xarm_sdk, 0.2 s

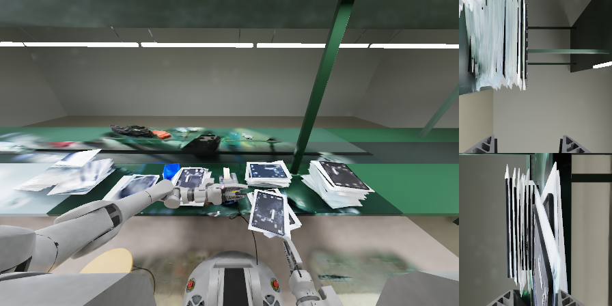R 183 -235 36, 100 0 -6, -6 1 -100, 28. L 342 -52 189, 10 -100 0, -1 0 100, 44. Base. Camera -119 25 672, 87 0 -50, 0 -100 0
right.set_servo_cartesian([182.6, -234.7, 36.0, -93.6, 0.4, -89.8])
right.set_gripper_position(200)
left.set_servo_cartesian([341.8, -51.9, 189.2, 90.0, -0.4, 5.6])
left.set_gripper_position(309)
base.move(0.0, 0.0, 0.0)

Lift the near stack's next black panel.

right.set_servo_cartesian([182.7, -234.7, 32.2, -93.6, 0.3, -89.8])
right.set_gripper_position(212)
left.set_servo_cartesian([341.8, -52.8, 190.1, 89.9, -0.4, 5.4])
left.set_gripper_position(311)
base.move(-0.3, 0.2, 0.0)
